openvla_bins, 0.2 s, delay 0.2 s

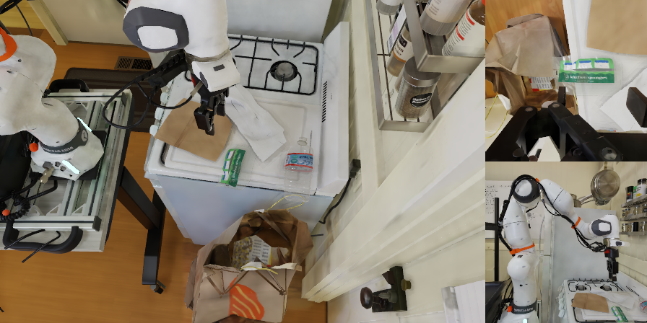R -66 -95 812, 2 60 80, 34 -76 56, 63. Camera 909, 0 -46 -89

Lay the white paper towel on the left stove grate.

155 109 156 135 146 157 118
